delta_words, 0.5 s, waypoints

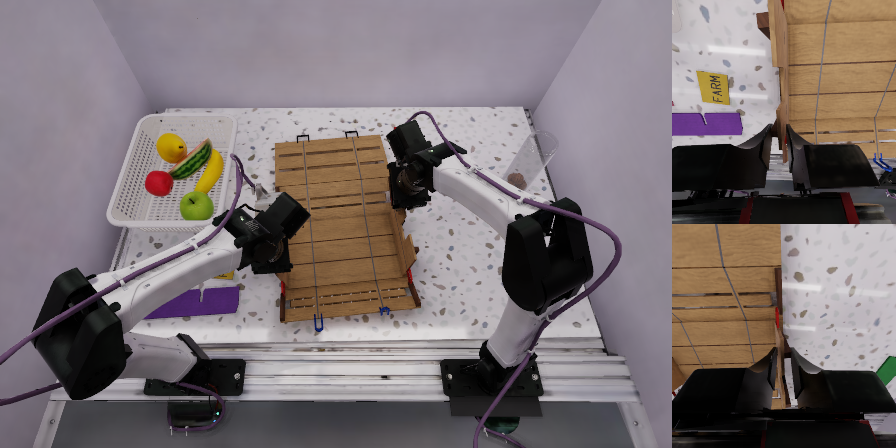R 156 756 486, -3 90 43, 100 -2 10, 21. L -132 761 336, -5 90 43, 100 1 8, 22. Camera 850, 0 87 50, 100 0 0

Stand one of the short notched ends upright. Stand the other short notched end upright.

R left 7 cw 1 close 10 L right 7 up 6 away 4 ccw 1 close 10
